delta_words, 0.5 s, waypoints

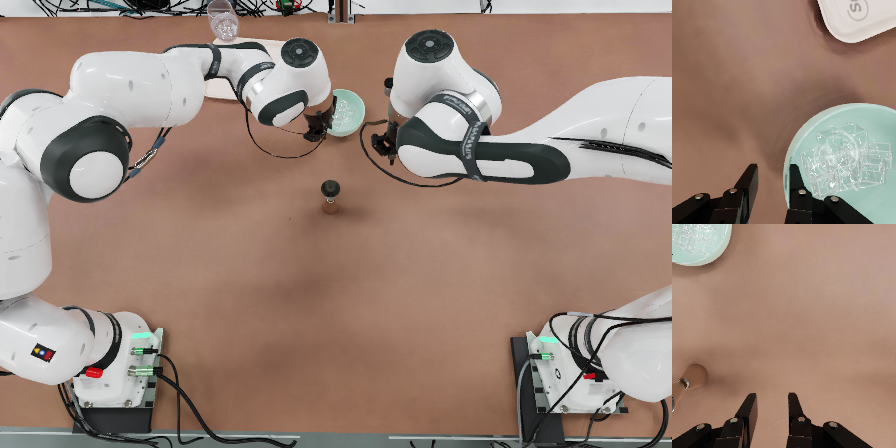R 124 857 449, 0 100 0, 100 0 0, 29. L -51 995 606, 9 99 13, 48 -16 86, 29. Camera 1060, -2 95 33, 100 2 0

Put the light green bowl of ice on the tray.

R right 0 tipaway 0 L right 8 down 8 away 8 tipaway 1 close 1
